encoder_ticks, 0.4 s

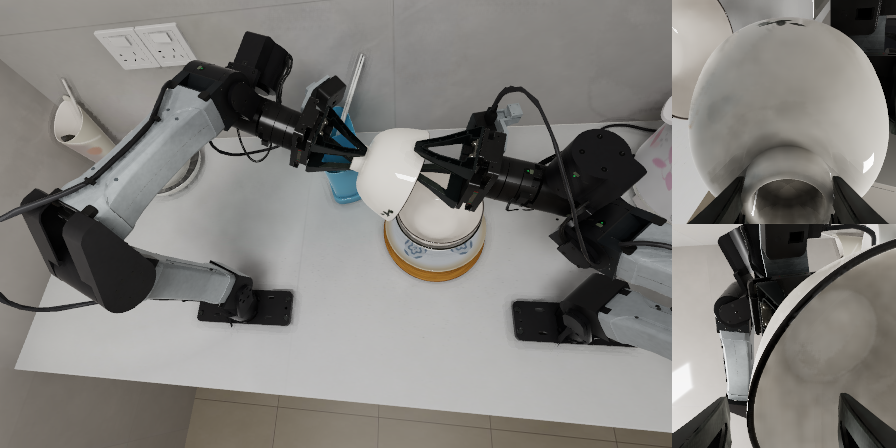R joints 42 47 24 30 -33 95, 161 -36 304, 24 97 10, 0 10 -99, 55. L joints -23 79 71 -62 68 -21, 187 62 280, -24 -90 -35, -9 -34 94, 41. Camera -114 -9 727, 39 18 -90, 8 -98 -16
2529,2588,2321,2393,1669,3134,55,1789,2950,2853,1343,2824,1810,41

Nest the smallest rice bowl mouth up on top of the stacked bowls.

2530,2583,2333,2387,1681,3123,56,1790,2951,2860,1337,2827,1815,0
